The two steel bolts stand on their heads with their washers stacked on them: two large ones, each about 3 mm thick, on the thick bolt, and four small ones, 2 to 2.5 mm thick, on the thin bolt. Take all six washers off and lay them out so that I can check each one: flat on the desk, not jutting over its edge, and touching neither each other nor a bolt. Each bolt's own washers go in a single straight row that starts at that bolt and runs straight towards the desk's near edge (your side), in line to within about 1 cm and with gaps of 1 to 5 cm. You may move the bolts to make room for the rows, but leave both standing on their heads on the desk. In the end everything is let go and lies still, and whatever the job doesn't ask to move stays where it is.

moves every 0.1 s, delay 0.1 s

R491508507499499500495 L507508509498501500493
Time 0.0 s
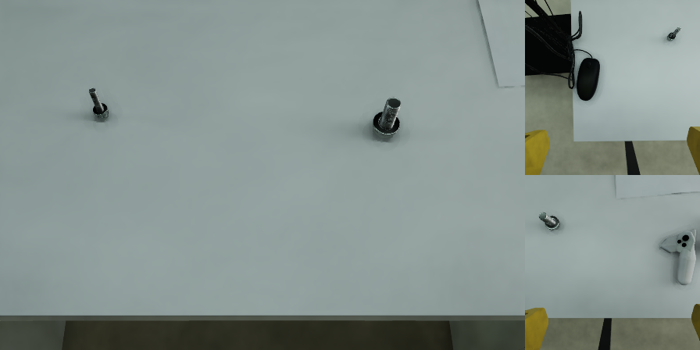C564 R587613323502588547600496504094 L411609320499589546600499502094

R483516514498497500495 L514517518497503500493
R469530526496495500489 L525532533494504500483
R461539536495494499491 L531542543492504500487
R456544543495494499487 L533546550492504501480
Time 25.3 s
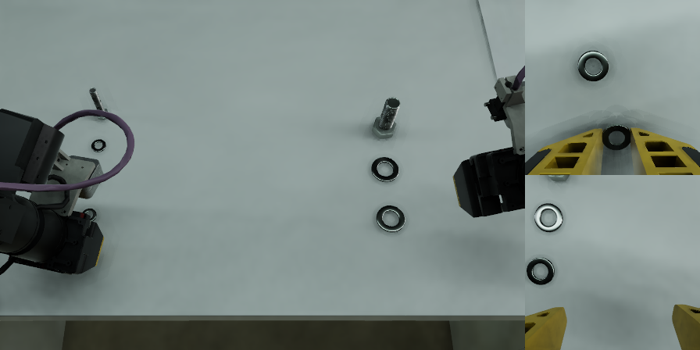C564 R569664327494592538597497523069 L449682314519597517596485477018

L502499502500499500500
L502500502499499500500
L502499502499499500500
L501500501
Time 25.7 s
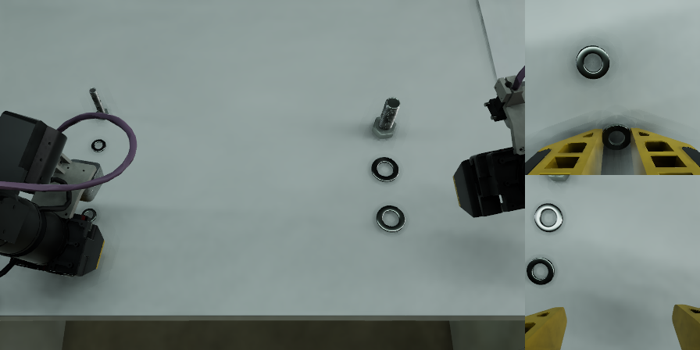C564 R569664327494592538597497523069 L448684313518597515596485478018

L501502501498500501500
L501503500
L501503500
L501503500
L501503500
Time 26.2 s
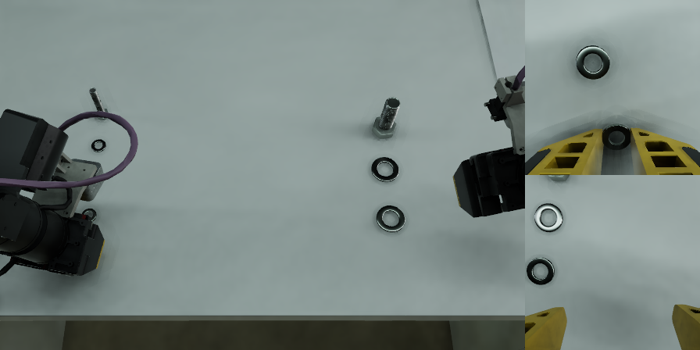C564 R569664327494592538597497523069 L448684313518597514597485478018

L501503500
L501503500
L501503500
L501503500
L501503500
L501503500
L501503500
L501503500
L501503500
L501503500
L501503500499500501514
L501503500499500500508
L500503500
L498504501
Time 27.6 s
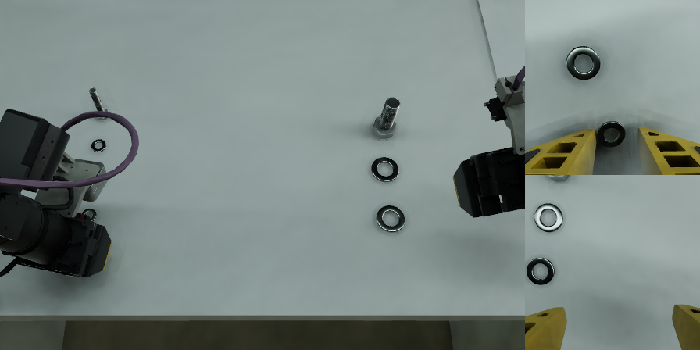C564 R569664327494592538597497523069 L449684313519597514596484478026

L498504501
L498504501
L498504501
L500488506506499500500
L503473512512499497500
L500456509512499498507
L496440506511499499507
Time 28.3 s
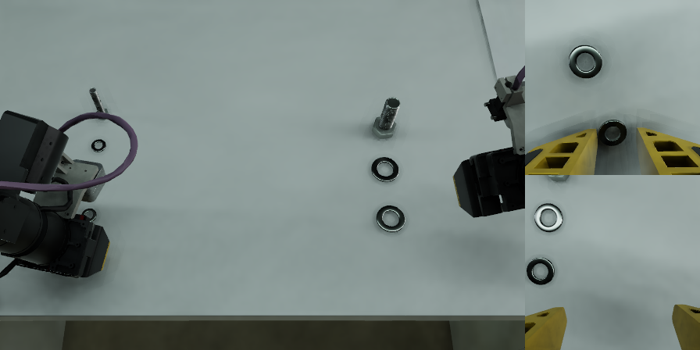C564 R569664327494592538597497523069 L450681313520596517596484477028

L481434502508497503514
L466435498506496507510
L447453494503495510513
L436469490501496512508
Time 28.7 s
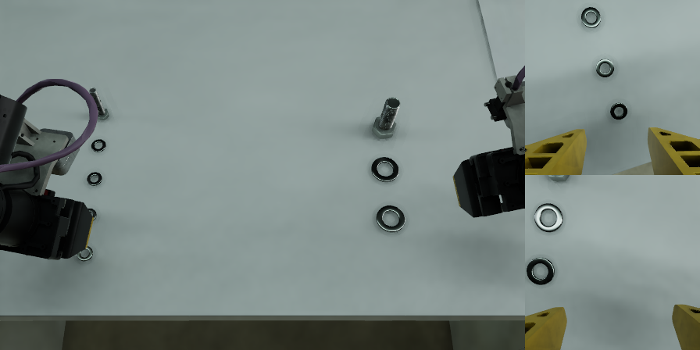C564 R569664327494592538597497523069 L442664315518595526597487481045

L440481490501497511505
L449484493502500510500
L471483497504503508500
L485483500505504506500
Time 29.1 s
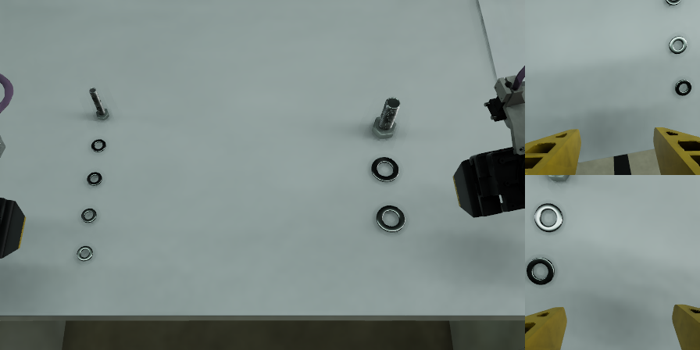C564 R569664327494592538597497523069 L424664313508597524599495488050

L495483502505504504500
L497483503505502503500
L498484503505501502500
L498484503505501502500
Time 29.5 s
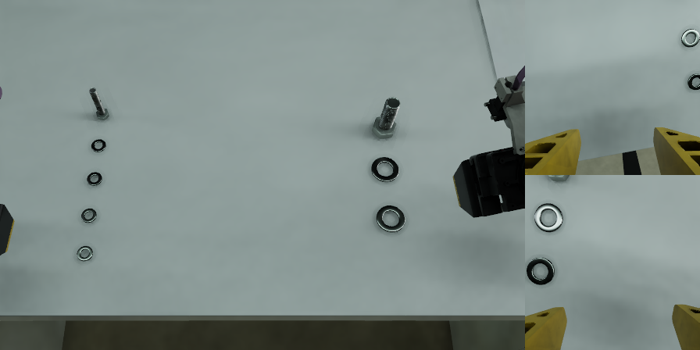C564 R569664327494592538597497523069 L424664312507597524599496485050

L498485504505501502500
L498489504503500501500
L499494502
hold
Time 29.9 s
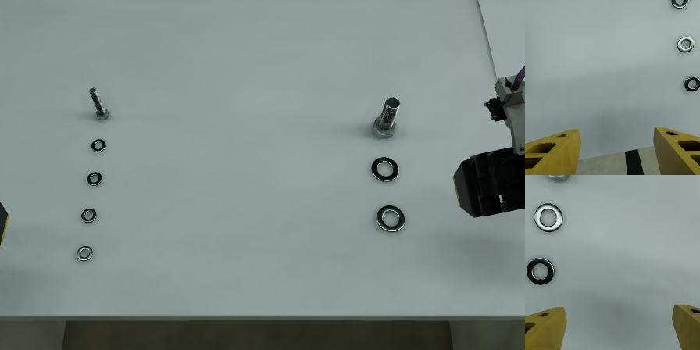C564 R569664327494592538597497523069 L424660313506596528599498484050

hold
hold
hold
hold
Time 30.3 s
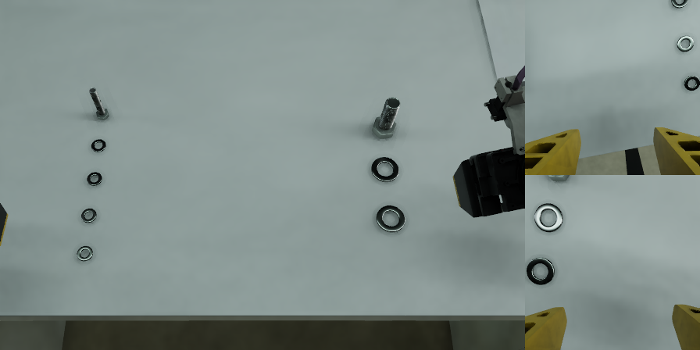C564 R569664327494592538597497523069 L423660313506596527599498484050

hold
hold
hold
hold
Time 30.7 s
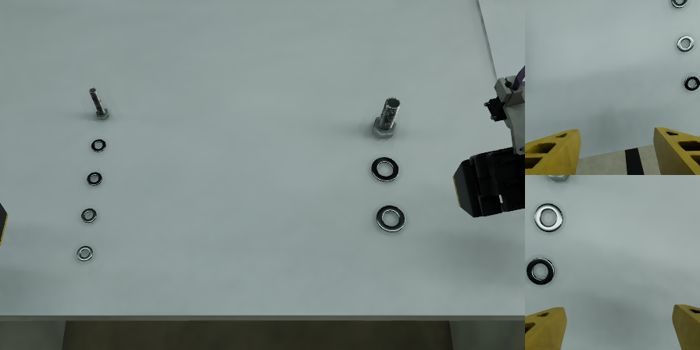C564 R569664327494592538597497523069 L423660313506596527599498484050

hold
hold
hold
hold
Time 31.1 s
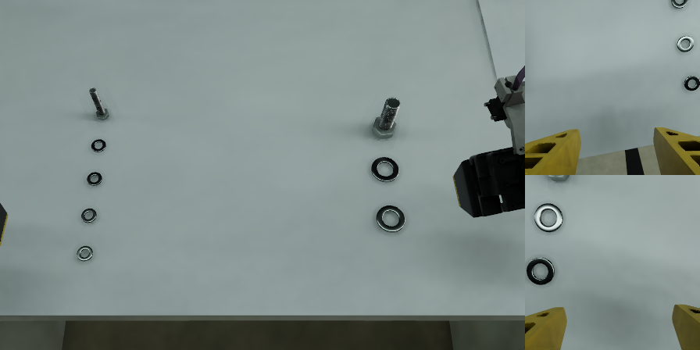C564 R569664327494592538597497523069 L423660313506596527599498484050

hold
hold
hold
hold
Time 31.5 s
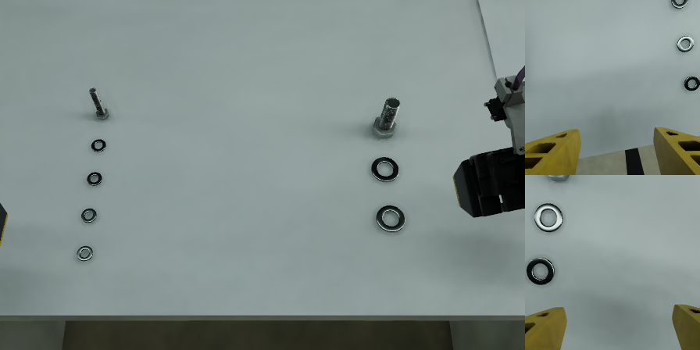C564 R569664327494592538597497523069 L423660313506596527599498484050

done
